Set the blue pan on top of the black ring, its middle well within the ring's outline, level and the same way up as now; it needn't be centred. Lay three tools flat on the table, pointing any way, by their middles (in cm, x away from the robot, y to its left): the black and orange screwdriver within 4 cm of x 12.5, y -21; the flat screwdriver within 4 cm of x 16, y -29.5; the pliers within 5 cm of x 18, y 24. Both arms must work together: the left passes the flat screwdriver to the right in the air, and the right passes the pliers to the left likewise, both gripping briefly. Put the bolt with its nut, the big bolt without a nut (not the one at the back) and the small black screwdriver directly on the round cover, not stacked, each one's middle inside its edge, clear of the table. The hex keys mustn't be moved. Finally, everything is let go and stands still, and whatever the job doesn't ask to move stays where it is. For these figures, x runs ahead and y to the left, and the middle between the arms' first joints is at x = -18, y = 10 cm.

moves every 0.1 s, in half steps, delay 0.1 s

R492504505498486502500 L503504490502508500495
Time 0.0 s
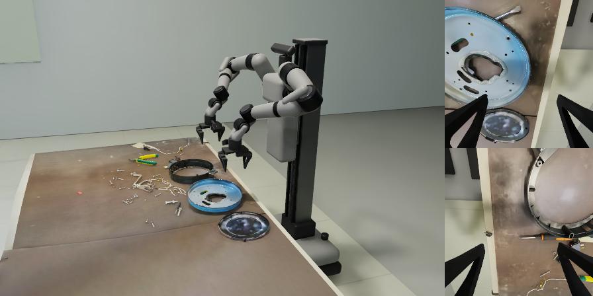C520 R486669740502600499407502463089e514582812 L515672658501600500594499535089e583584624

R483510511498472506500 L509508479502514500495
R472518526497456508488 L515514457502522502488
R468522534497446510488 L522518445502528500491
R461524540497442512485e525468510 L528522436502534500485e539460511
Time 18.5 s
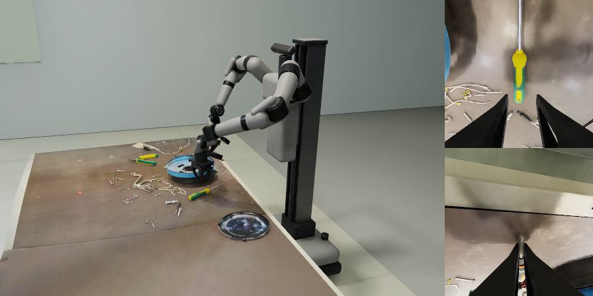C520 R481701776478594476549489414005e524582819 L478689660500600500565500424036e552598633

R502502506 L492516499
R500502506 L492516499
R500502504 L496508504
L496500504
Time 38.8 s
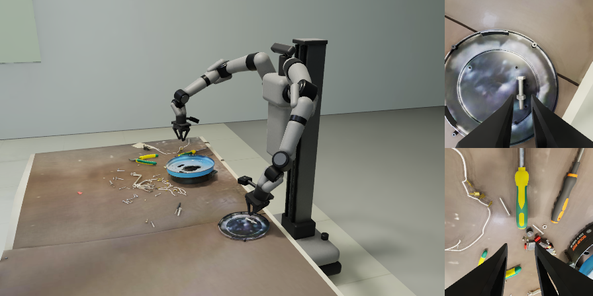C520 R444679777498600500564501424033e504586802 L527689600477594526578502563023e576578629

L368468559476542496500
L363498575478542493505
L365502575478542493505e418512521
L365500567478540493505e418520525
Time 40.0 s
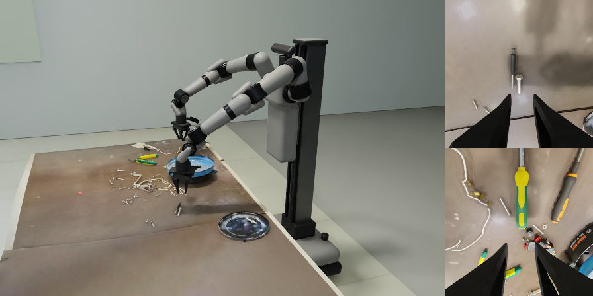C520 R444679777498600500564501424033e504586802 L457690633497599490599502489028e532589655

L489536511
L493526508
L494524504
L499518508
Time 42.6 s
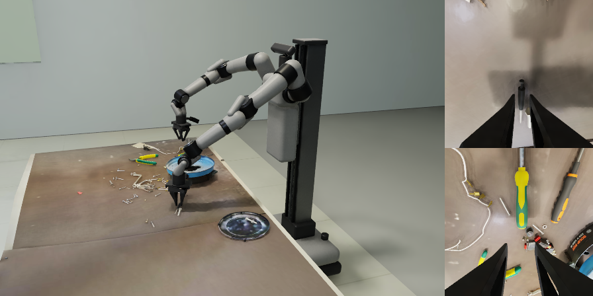C520 R444679777498600500564501424033e504586802 L455705635498599490599500487018e525603663

L500504498
L502506500
L502506500
L500504500498502500481
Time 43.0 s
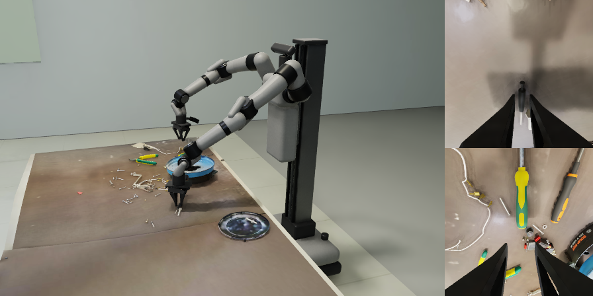C520 R444679777498600500564501424033e504586802 L455705635498599490599500487018e525604662

L500500498500502500481
L500500498500500500493
L500500498500500500494
L500500502500502500494
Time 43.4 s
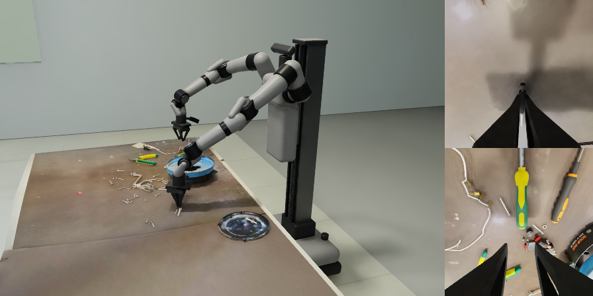C520 R444679777498600500564501424033e504586802 L455706635498599490599500487006e526604662

hold
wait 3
L494486498
L490474495
L478448493500498502494
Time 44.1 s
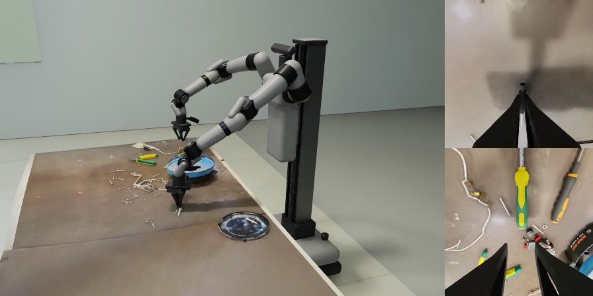C520 R444679777498600500564501424033e504586802 L454704635498599489599501486006e525603663

L475432488500496500494
L500426472498488500494
L525430462500482500494
L562444440498476506494e577422393
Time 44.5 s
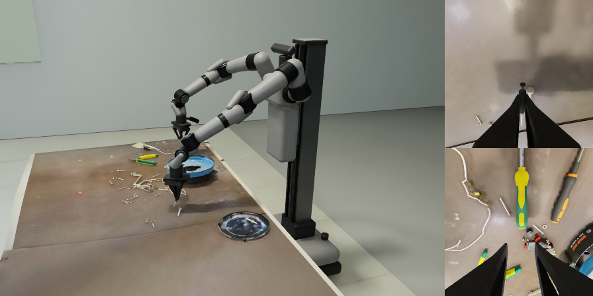C520 R444679777498600500564501424033e504586802 L457694630503599490600496493006e523597666

L590458440495478508494e622398320
L640494437498478504494e667402277
L686496412496470506494e704404261
L728490391493462508494e735392249
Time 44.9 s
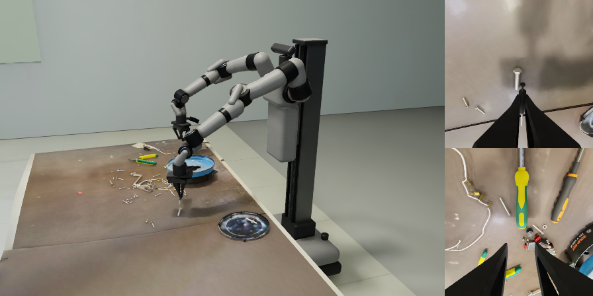C520 R444679777498600500564501424033e504586802 L460690626504600493600496500006e521591668

L763486371489456509494e767386247
L794482365489452513494e795380249
L825478349483446515494e821378257
L847482349481440519494e840378264
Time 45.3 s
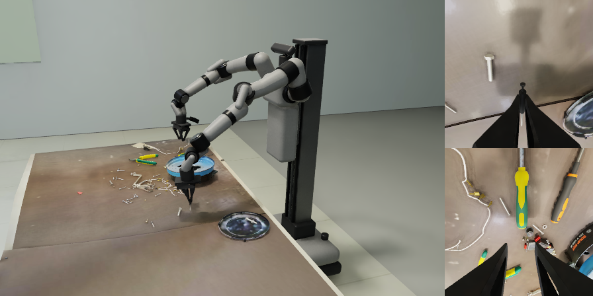C520 R444679777498600500564501424033e504586802 L471691617511599499599489505006e525589658

L872488338475436520494e858384277
L842512356464436524494e838408306
L798534393458440527494e811428340
L739534432448448527494e774434386
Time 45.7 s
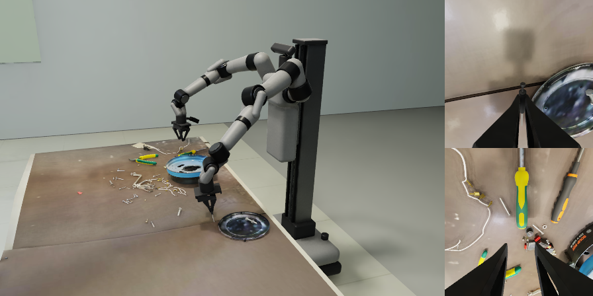C520 R444679777498600500564501424033e504586802 L504696595515598515596482522006e535589642

L632520499438468524494e714430442
L518506563440488532494e666422477
L510514567440488534500e662430479
L541506551440486526500e668426475
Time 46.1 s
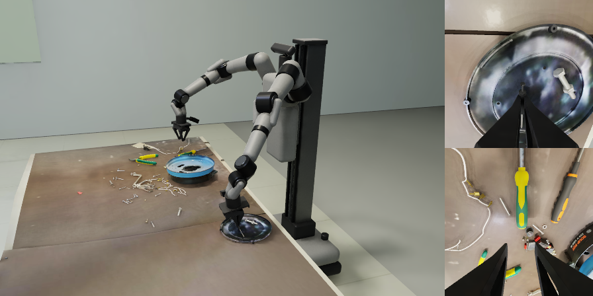C520 R444679777498600500564501424033e504586802 L515701589515598514594482529006e544592634

L543498549442484524494e668422475
L543498549442484524494e668422475
L543496549442484524494e668420475
L543494549442484524494e668420475
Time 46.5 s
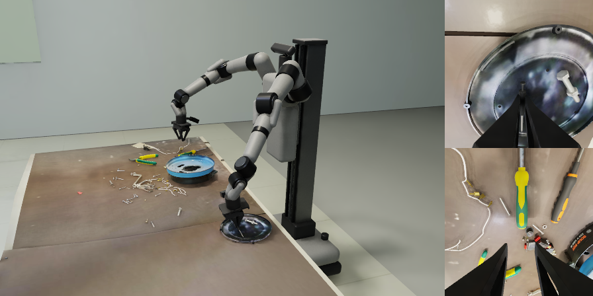C520 R444679777498600500564501424033e504586802 L515702589514598514594482529006e544592634

L543494549442484524494e668420475
L543494549442484524494e668420475
L543494549442484524494e668420475
L541492551442486524494e666418475
L541492551442486524494e666418475
L541492551442486524494e666418475
L541492551442486524494e666418475
L541492551442486524494e666418475
L500500500500500500494
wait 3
L502500500500500500517
L502500500500500500517
L502500500500500500514
hold
hold
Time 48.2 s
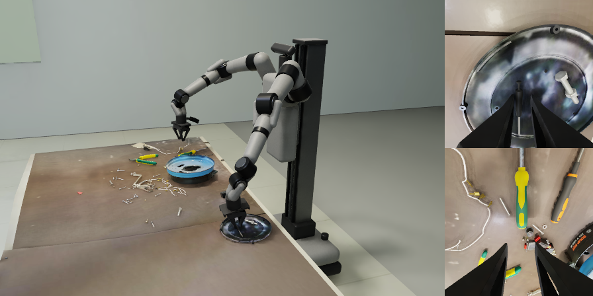C520 R444679777498600500564501424033e504586802 L516702589515598514594482529021e545592633

hold
hold
L493478489
L487458481
L482440473
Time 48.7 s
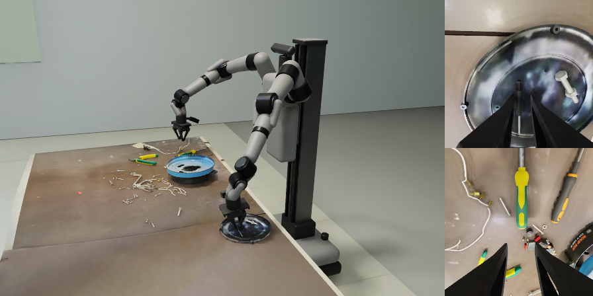C520 R444679777498600500564501424033e504586802 L515700588516598515594481529021e545591633

L476432466
L478434466
L480440473
L487462483
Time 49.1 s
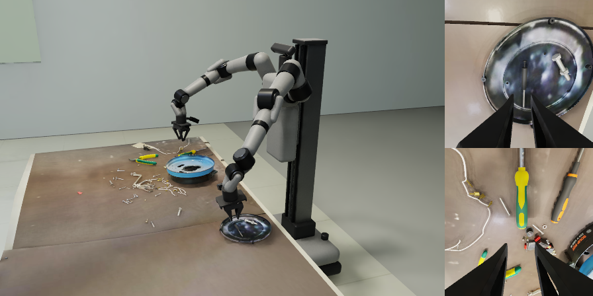C520 R444679777498600500564501424033e504586802 L512689584515598514594481529021e546588633

L493482489
L498494496
L498496496
L498494496
L498494496
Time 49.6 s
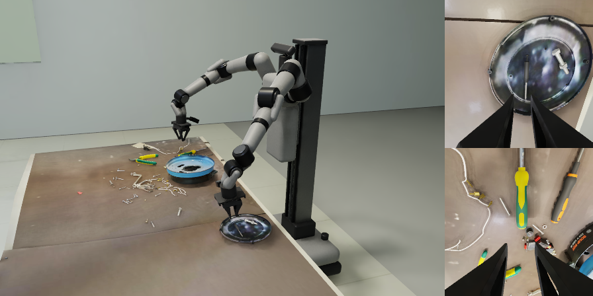C520 R444679777498600500564501424033e504586802 L511687583515598514594482529021e546587633

L500496498
L498496498
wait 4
L503498490498498500500e502502498
L514494463492496501500e506506494
L533490422482490501500e515514489
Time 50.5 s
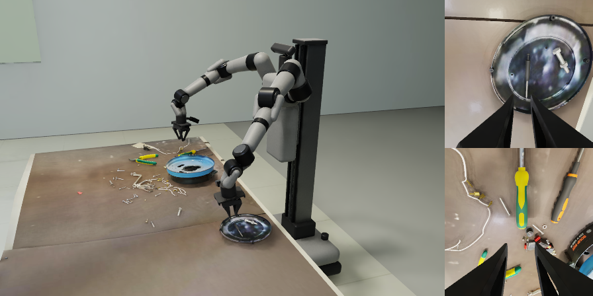C520 R444679777498600500564501424033e504586802 L511686580514598513594483531021e547588632

L552484387474486502500e523522481
L559474364468486504500e532530478
L566460350462486503500e538534476
L570450348458490503500e542536475
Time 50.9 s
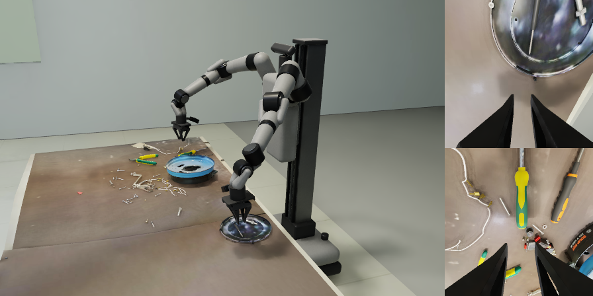C520 R444679777498600500564501424033e504586802 L520680555510599493591493541021e552592629

L562444358458498501500e548536475
L544442377458508499500e556536474
L526450404462516499500e564532476
L512464433468520498500e566530478
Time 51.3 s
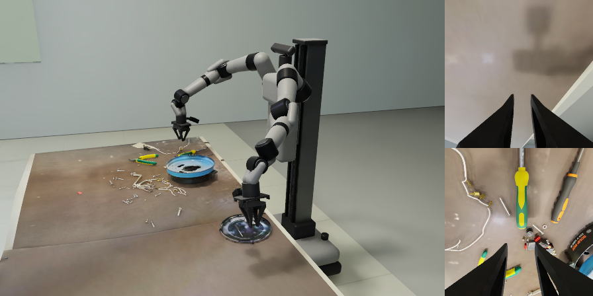C520 R444679777498600500564501424033e504586802 L527667531507593465593506536021e562599624

L494484466476526496500e563528484
L478512503484534495500e561524488
L471546538494536494500e561518490
L478570563505534492500e557514494
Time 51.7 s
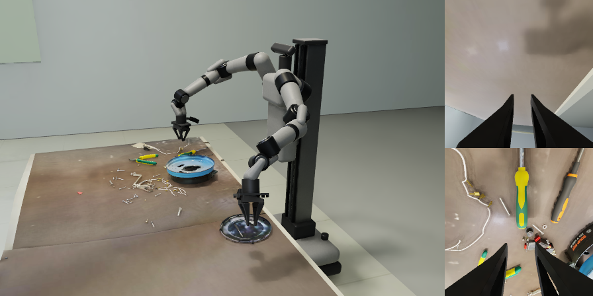C520 R444679777498600500564501424033e504586802 L521667530499588453599508513021e574603621

L491582580511530493500e550510495
L500586590514528493500e546504497
L510586593516524493500e538500499
L519574579516516493500e530500500
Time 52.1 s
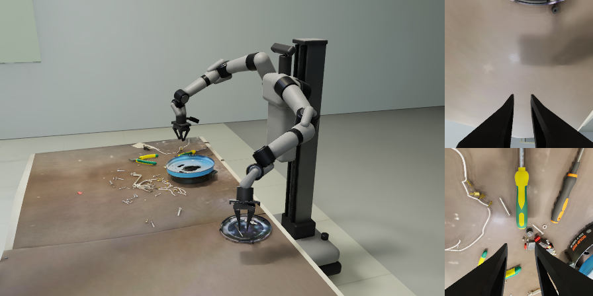C520 R444679777498600500564501424033e504586802 L519683548495593463600502493021e582604621

L518554561512510495500e522500499
L512534537506506496500e514500501
L507514513e506498500
L502504500
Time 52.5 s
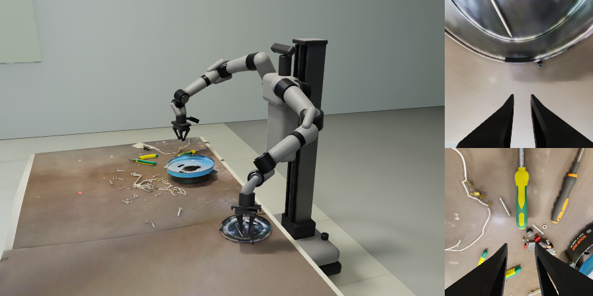C520 R444679777498600500564501424033e504586802 L521691557497595469599499487021e586604621

hold
hold
hold
L500526500500500502493
L500550500500500502493
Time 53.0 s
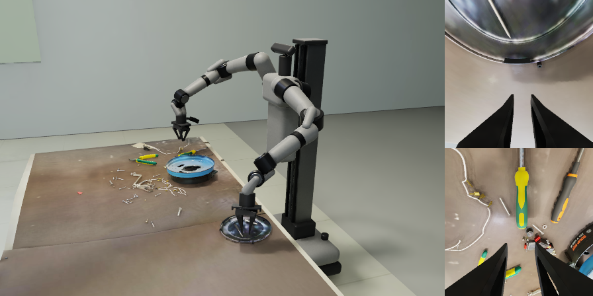C520 R444679777498600500564501424033e504586802 L521691557495595468599501487019e585606621

L504562502502498500490
L504560506502500498495
L500540502
L498528504
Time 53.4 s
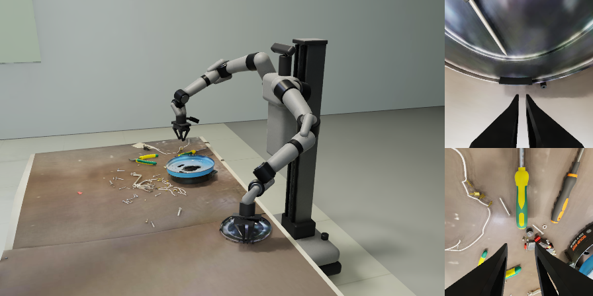C520 R444679777498600500564501424033e504586802 L521701557496595468599500488009e583611622

L497516510500504500500
L497510516500506500500
L489506517500508500500
L487502513500508500500
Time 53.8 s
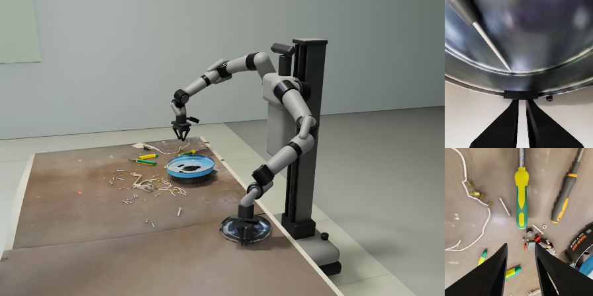C520 R444679777498600500564501424033e504586802 L520703559495595469599501485009e582613622

L485504515500508500500
L479502515500510500500
L477502519500510500500
L479504519500510500500
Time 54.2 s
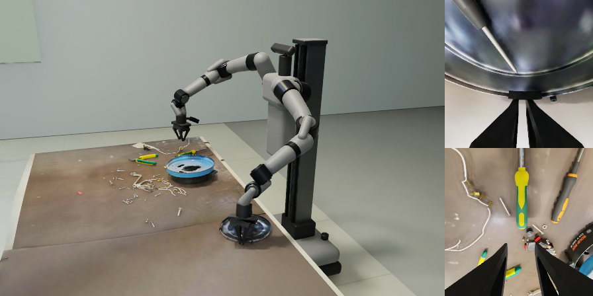C520 R444679777498600500564501424033e504586802 L517703561493595469598501481009e582613623

L481504519500510500500
L481506519502510500500
L483506517502508500500
L493506512
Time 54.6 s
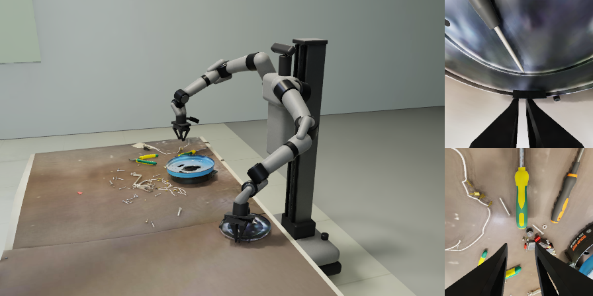C520 R444679777498600500564501424033e504586802 L514703564491595469597501476009e581613623

L500504504
L502504504
L502506504
L502506504
L502504502
L502504502
L502504502
L502504502
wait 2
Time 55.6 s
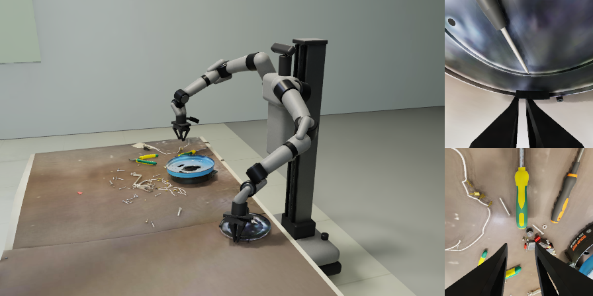C520 R444679777498600500564501424033e505585802 L513703564491595469597501475009e581613623

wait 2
R496500502496514502500 L500476500
R492500501492530503500 L500452496
R486498505486552507500 L482412503500496500505
R481498509483566511500 L466384504496490500505
R477500515481574513500 L425406541496490504507
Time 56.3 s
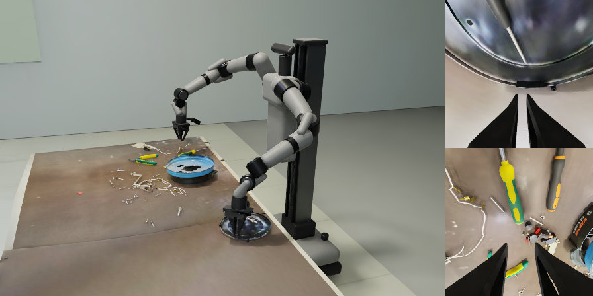C520 R443678775493599491537494407033e507584805 L511692568493596472597500476013e582609622

R477498515481576513500 L409450570496490504505
R481500515481576511500 L401488602502492502506
R487504509481574509500 L395494609504492502500
R483502509479574511500 L391484599502492504506
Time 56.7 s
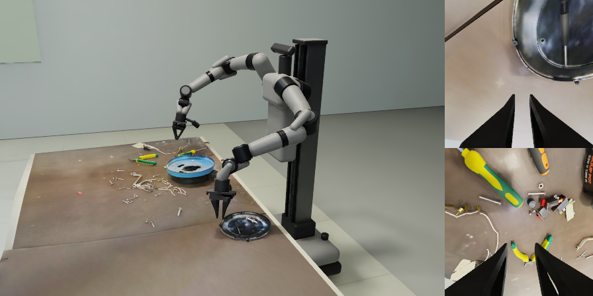C520 R437677777477596483486480403033e512581811 L494688585496595470598499482020e578609623

R485502509479574511500 L387480599500492504500
R485504511481576509500 L391482601500492502506
R487506509479574509500 L391484603500492504500
R486506503479574511500 L395492595500490504506
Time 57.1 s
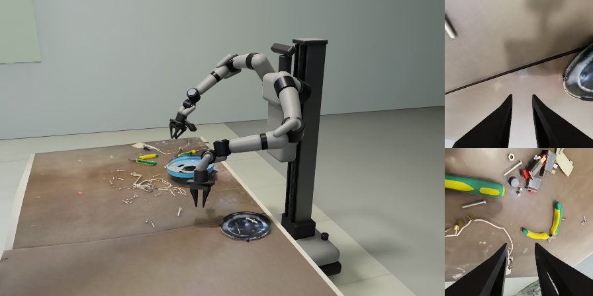C520 R432676778460591486442463428033e517580814 L474686606496595470599500486027e565618629

R488508505479574509500 L404504588500488502500
R480508501468568502500 L427522567502492500500
R468508496456562497500 L445530548502494502500e439504540
R454508495450560497505 L471526518e462494524
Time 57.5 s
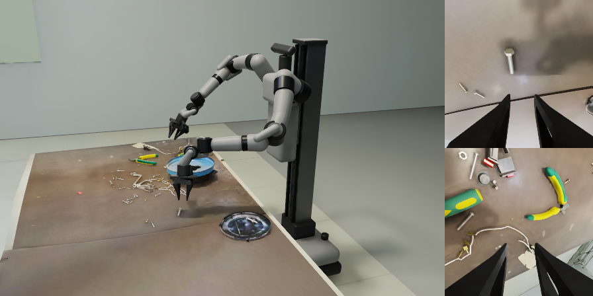C520 R428677779453587488417451474033e516582814 L459692622498596472600500491031e552623637

R454512499450560497505 L482514503
R460520499450560495500 L482504493
R460524495450560495500 L486508495
R458522493450560495500 L490502493
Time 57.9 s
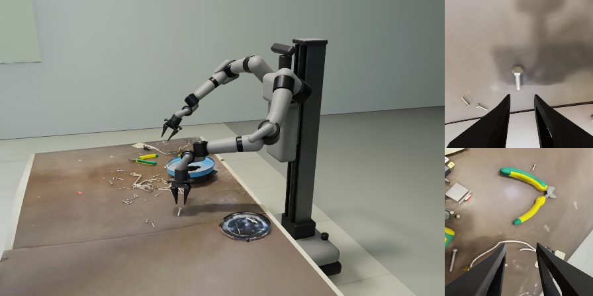C520 R418678779447582478416453529037e513589813 L458697623498596471600500491031e548623640

R460524493448560495500 L493494491
R464528494448560495500 L497492488
R464532492448560495500 L497492486
R469536490450558493500 L497492488e494484496
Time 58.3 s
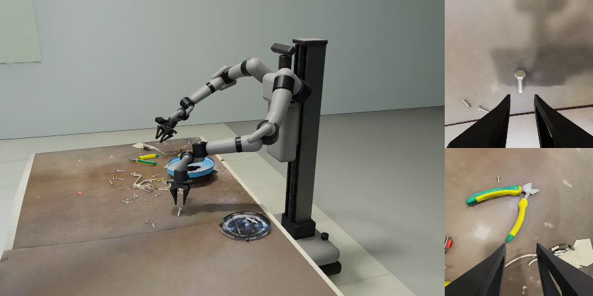C520 R410682779439575475438475575037e509598810 L457697624497596471600500492031e547623641

R469534486448558495500 L499494490e494484498
R467540486462542497500 L498494496
R467546486476526498500 L500498496
R475542484490512497500
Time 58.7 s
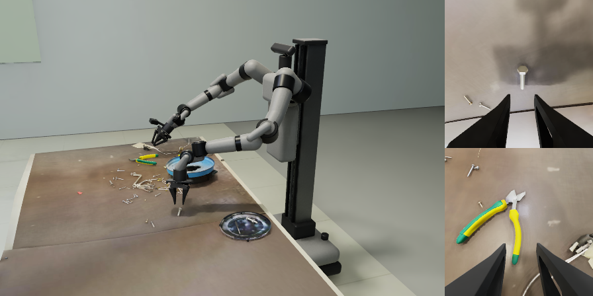C520 R403688778432570476464498593037e507608806 L456696623497596471600501492031e546622641

R481532481494502498500
R483524485
R485520489
R493512489
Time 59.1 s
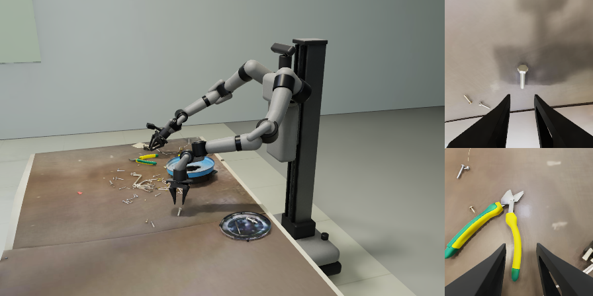C520 R399693777432569476466500594037e504613801 L456696622497596471600501492031e546622641

R497506488
R498502494
hold
R498500496
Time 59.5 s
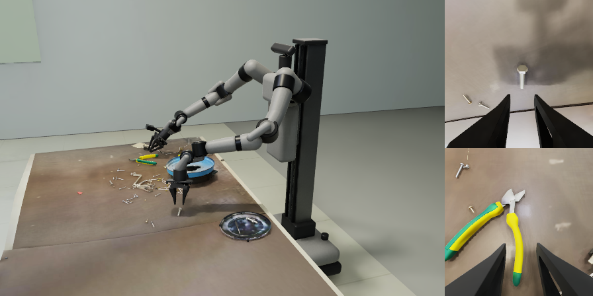C520 R399694776432569475466500594037e504614800 L456696622497596471600501492031e546622641

R498500496
hold
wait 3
R498510500500502500496 L500512500500500500492
R494518498500504500500 L500524500500500500492
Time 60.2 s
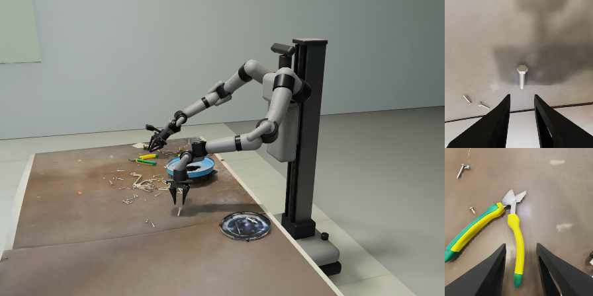C520 R399694776432569475466500594036e503615799 L457697622497596471600501493028e546622641

R496530494500504500493 L500530502500500500495
R501538492 L497530510
R502534494 L495524508
R502524496 L498518504
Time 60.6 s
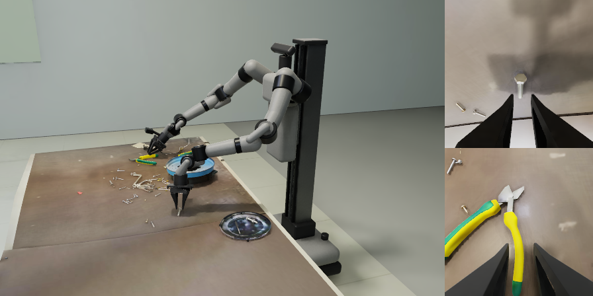C520 R398700776432570477468500595030e502618795 L457702622497596471600501494022e545623643

R500514496 L498512504
R498512498 L498510506
R502514498 L498508504
R502512498 L498508504
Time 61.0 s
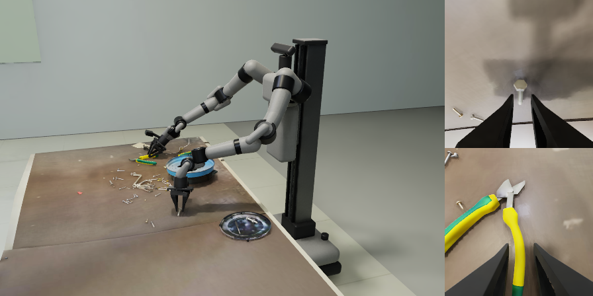C520 R398702775432570477468500595030e502620793 L457704622497596471600501494022e544624644

R502508498 L498506504
R500506500 L498504504
R502506500500502500470 L498502504500502498477
R502506498500502500470 L498500504500502500477
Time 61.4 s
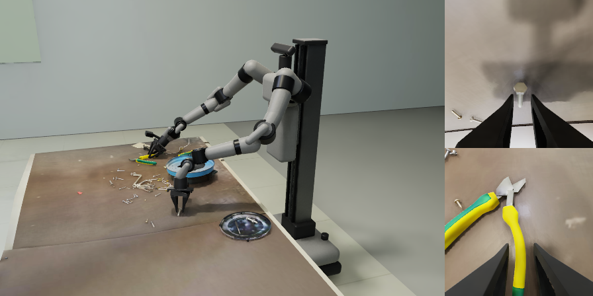C520 R398703775432569477468500595016e502620793 L457705622498596471600501494010e544624644

R504504498500500500483 L498500504500502500490
R504506496500500500487 L498498504500502500493
R504506498500500500487 L498500504500500500493
R504504500500500500487 L498500502500500500493
